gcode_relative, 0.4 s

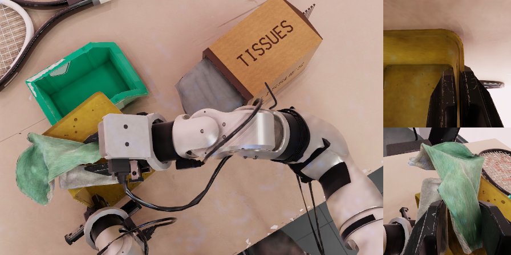R 309 109 220, 35 85 -40, 93 -36 6, 31. L 285 157 31, 63 11 -77, -20 98 -3, 2. Camera 140 46 840, 22 -11 -97, -45 -89 0

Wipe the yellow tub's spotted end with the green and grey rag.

T1 G91 G1 X9.4 Y-45.6 Z0.3 A0.2 B0.3 C0.1 S0.0
T2 G91 G1 X0.2 Y0.5 Z0.2 A0.0 B0.0 C0.0 S0.0
